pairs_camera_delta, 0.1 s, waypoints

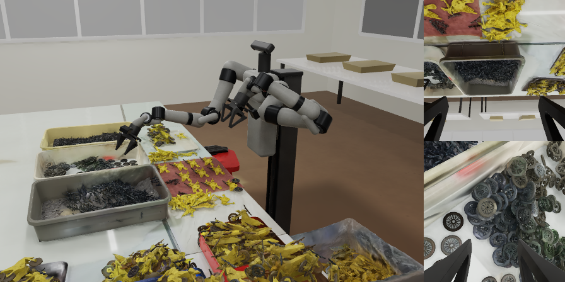R -427 44 1868, -49 86 -13, -87 -46 19, 46. L 63 -78 1639, -52 85 10, 33 31 -89, 89. Camera 825, 0 -94 -34

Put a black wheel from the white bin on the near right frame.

R: position x=-13 y=+4 z=+15 rotation rx=-0.7 ry=+2.0 rz=-2.3 grip=-1
